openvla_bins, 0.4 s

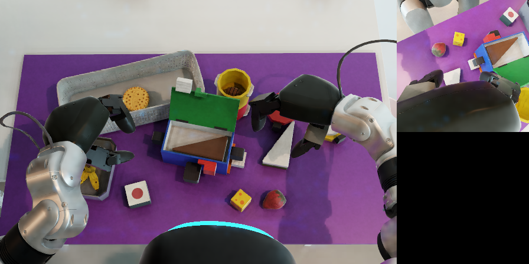R 123 10 813, -40 68 62, -83 -55 6, 58, tips -32 48 137, -34 115 128, -56 41 57. L -104 13 747, 56 29 77, 2 -94 34, 28, tips 2 65 132, 5 100 134, 44 42 57. Camera 855, -1 -37 -93

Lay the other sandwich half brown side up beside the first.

138 131 148 162 154 98 172 128 128 128 128 128 128 128 128 128 128 128 128 128 128 127 95 128 128 128 128 128 128 128 128 128
